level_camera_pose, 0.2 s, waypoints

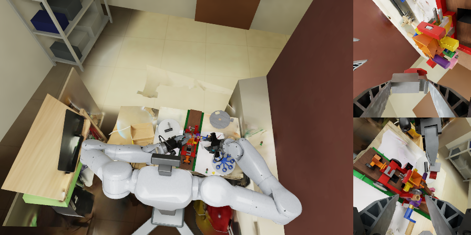R 189 1139 443, -57 73 38, -22 -57 79, 38. L 82 1166 502, 86 13 50, -45 68 59, 52. Camera 1355, 2 88 48, 100 -2 0
R547785361443573538478443579038 L521791376586513550455568559052

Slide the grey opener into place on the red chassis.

R546784361441571539481441579038 L522790374585513550456569557011
